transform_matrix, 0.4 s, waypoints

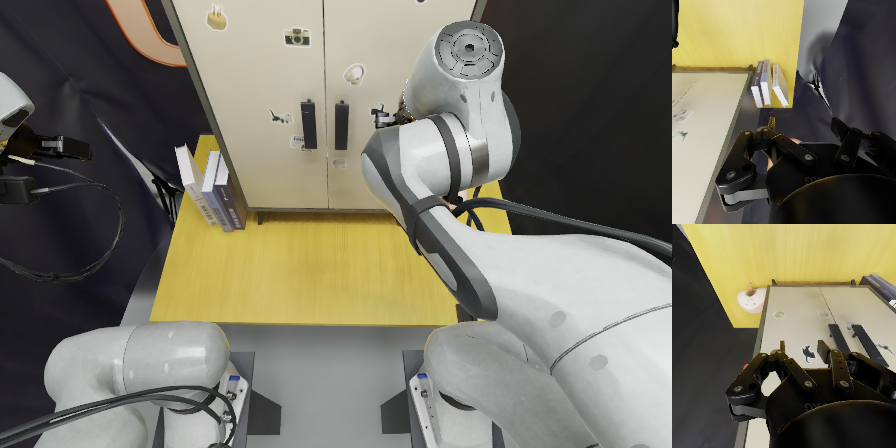R 406 -158 599, 50 -2 -87, 3 100 -1, 55. L 355 484 600, 49 1 -87, 2 100 2, 87. Camera -101 -10 1121, 50 -1 -86, -1 -100 1
right matrix: -0.866 0.031 0.499 0.406 0.024 1.000 -0.020 -0.158 -0.499 -0.005 -0.866 0.599; gripper: 0.055
left matrix: -0.869 0.020 0.495 0.355 0.029 1.000 0.010 0.484 -0.494 0.023 -0.869 0.600; gripper: 0.087

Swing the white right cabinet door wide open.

right matrix: -0.867 0.027 0.498 0.453 0.024 1.000 -0.012 -0.031 -0.498 0.001 -0.867 0.591; gripper: 0.053
